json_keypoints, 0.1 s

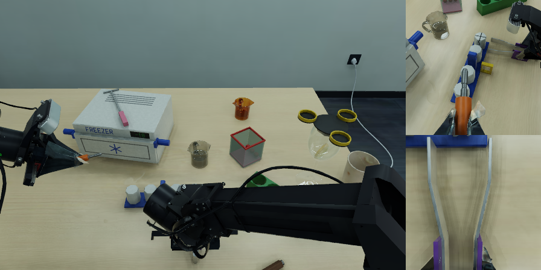R 300 45 21, 44 1 -90, 2 -100 -1, 29. L 371 284 196, 25 -80 -55, -95 -30 0, 13. Camera -34 30 605, 76 0 -65, -1 -100 0
{"right": {"points": [246.9, 43.3, 128.3, 299.4, 69.2, 20.6, 300.2, 20.2, 20.4]}, "left": {"points": [340.9, 379.3, 262.2, 355.2, 278.9, 196.1, 386.4, 288.7, 196.0]}}

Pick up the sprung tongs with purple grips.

{"right": {"points": [246.9, 43.3, 128.0, 299.3, 69.1, 20.3, 300.1, 20.2, 20.1]}, "left": {"points": [340.9, 379.5, 262.1, 361.3, 281.0, 195.9, 380.3, 287.0, 195.9]}}
